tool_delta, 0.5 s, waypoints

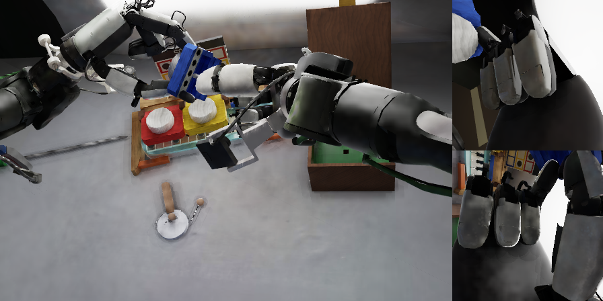R -135 494 503, -68 -27 68, -24 -79 -56, 10, tips 40 91 66, 42 56 72, 22 76 5, 36 77 -8, 48 76 -26. L -180 501 551, 78 10 -62, 55 -58 60, 42, tips 36 -100 66, 37 -31 69, 23 -70 6, 37 -68 -8, 51 -65 -21. Camera 719, -18 77 61, 98 22 0

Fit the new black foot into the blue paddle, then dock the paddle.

R503499517500500500490t500500500i500500500l500500500 L501500498500501500458t500500500i500500500
